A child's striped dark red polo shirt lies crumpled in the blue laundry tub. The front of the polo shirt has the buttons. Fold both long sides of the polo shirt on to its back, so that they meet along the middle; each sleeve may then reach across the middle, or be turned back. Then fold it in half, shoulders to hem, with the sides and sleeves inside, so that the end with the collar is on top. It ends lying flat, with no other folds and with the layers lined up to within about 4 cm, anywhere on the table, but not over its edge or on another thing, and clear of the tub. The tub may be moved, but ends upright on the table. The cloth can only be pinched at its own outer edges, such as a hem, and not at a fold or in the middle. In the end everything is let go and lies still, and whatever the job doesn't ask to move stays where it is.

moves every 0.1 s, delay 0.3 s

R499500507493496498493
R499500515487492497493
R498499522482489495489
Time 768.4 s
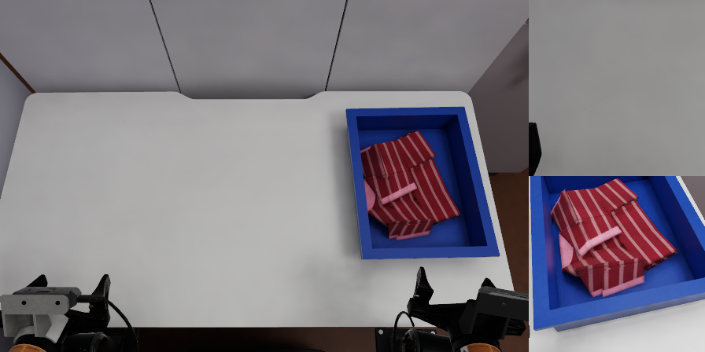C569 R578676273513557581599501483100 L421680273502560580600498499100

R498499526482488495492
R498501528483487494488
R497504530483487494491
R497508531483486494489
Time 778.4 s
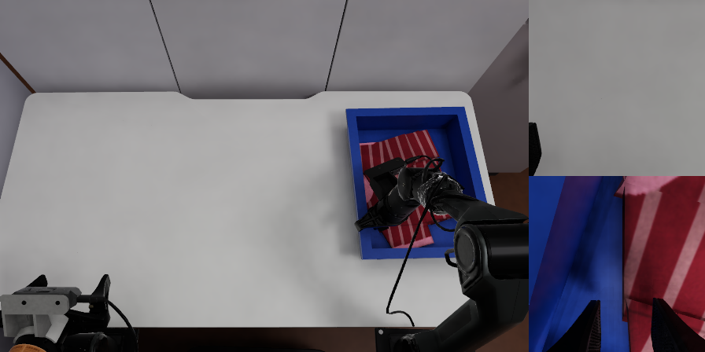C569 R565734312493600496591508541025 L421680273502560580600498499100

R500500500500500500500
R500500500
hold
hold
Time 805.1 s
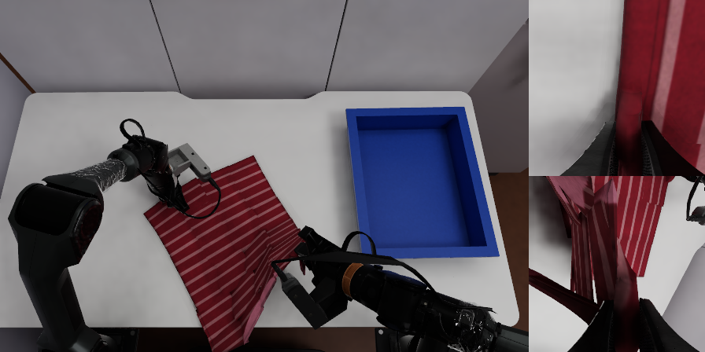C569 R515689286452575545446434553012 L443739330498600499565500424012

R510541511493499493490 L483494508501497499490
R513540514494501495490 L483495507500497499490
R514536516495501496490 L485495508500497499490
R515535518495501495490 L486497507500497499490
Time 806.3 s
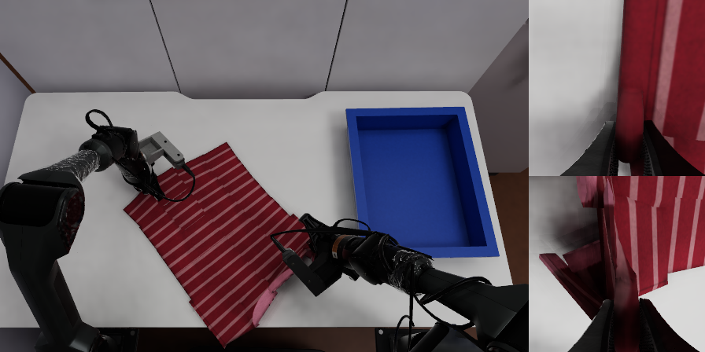C569 R525720297471591530434458563012 L429738336499600500569501428012

R506511508498501498490 L497498502
R506510507498501498490 L497497502
R504508508 L497497501499498499490
R504508508499500498490 L497497501
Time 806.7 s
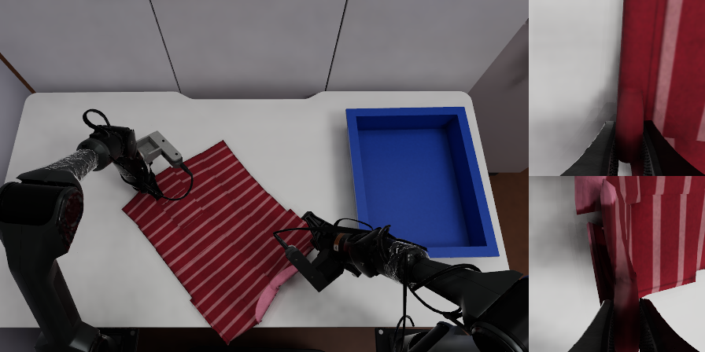C569 R528724299473592528434461564012 L428738337499600500569501428012

R504508508 L497497501
R503507507 L497497501
R502505505 L498497501
R501503504 L498497501
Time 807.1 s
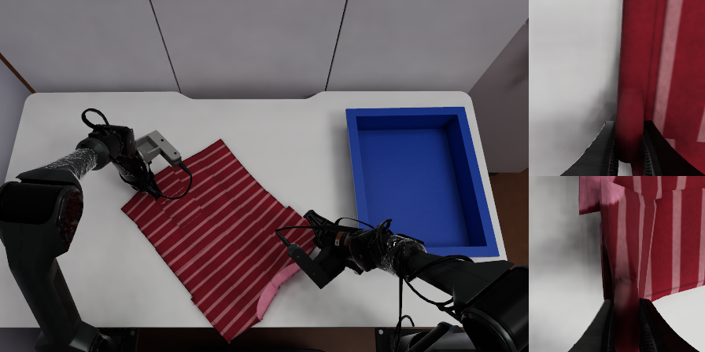C569 R529727300474593527433463564012 L427738337499600499570501429012

R501501504 L499496501
R501501503 L499496500
R501502503 L499497500
R500502503 L499498501
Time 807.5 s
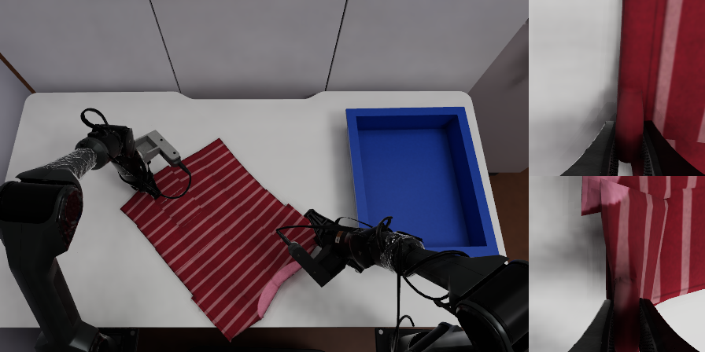C569 R529727301474593527432463564012 L427738337499600499570500429012

R500501502 L500498501
L500498501
hold
hold
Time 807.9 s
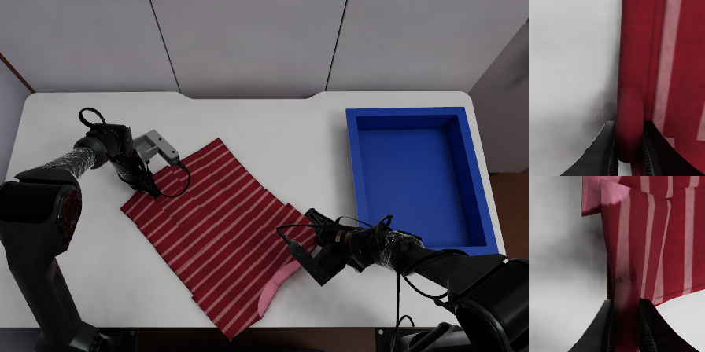C569 R529728301475593527433463564012 L427738337499600499571499429012

hold
R500500500500500499524 L500499501501500500524
R500500500500500499524 L500499501501500500524
R500500500500500500518 L500499500500500500517
hold
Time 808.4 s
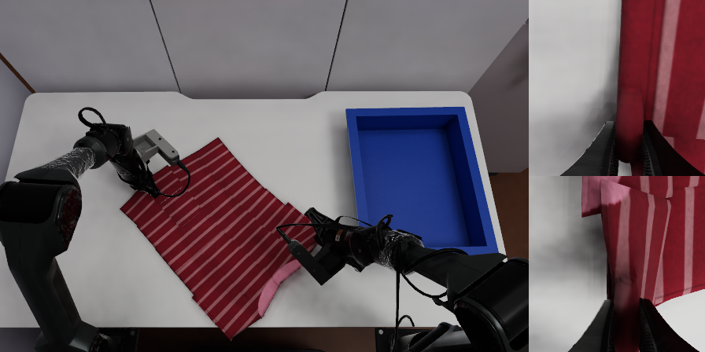C569 R529728301475593527433463565014 L427738337499600499571499429015

hold
hold
hold
R501487498498507503500 L500480500500508500500
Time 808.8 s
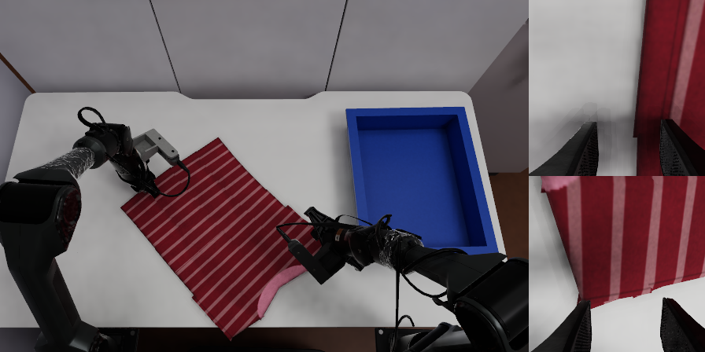C569 R529728302475593527433463564035 L427738337499600499571500429035

R501472497497514506500 L501459500501515500500
R503469495494519506500 L502451498505520500500
R504473495492520504500 L504453495509522500500
R502483499490519501500 L504468480509522501500
